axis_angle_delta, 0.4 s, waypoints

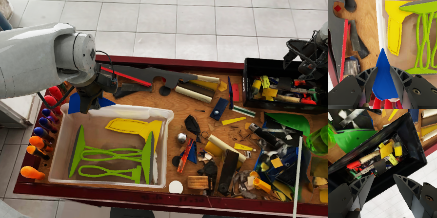R 546 -294 127, 12 5 -99, 55 83 11, 51. L 403 305 94, 5 0 -100, -100 6 -5, 38. Camera 87 79 745, 42 4 -90, 8 -100 0

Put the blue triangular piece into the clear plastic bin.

right position: 0.0 0.0 0.0; gripper: 5.1
left position: -8.0 -5.6 -0.9; rotation: 0.07 -0.57 -0.82 7.5; gripper: 3.1
